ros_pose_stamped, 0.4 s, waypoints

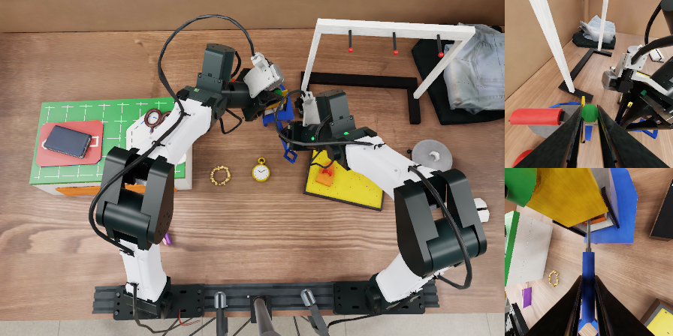R 387 -52 80, 38 58 -72, 23 -82 -53, 16. L 453 -29 159, 28 -82 -50, -95 -32 1, 20. Camera 25 35 903, 32 0 -95, -2 -100 0
right_pose: {position: {x: 0.3875, y: -0.0520, z: 0.0797}, orientation: {x: -0.927, y: -0.051, z: -0.222, w: 0.299}}
right_gripper: {position: 0.0158}
left_pose: {position: {x: 0.4535, y: -0.0286, z: 0.1591}, orientation: {x: 0.704, y: -0.503, z: 0.405, w: 0.294}}
left_gripper: {position: 0.0198}

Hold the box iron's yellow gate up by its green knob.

right_pose: {position: {x: 0.3779, y: -0.0543, z: 0.0828}, orientation: {x: -0.926, y: -0.051, z: -0.223, w: 0.302}}
right_gripper: {position: 0.0000}
left_pose: {position: {x: 0.4535, y: -0.0287, z: 0.1591}, orientation: {x: 0.704, y: -0.503, z: 0.406, w: 0.294}}
left_gripper: {position: 0.0000}
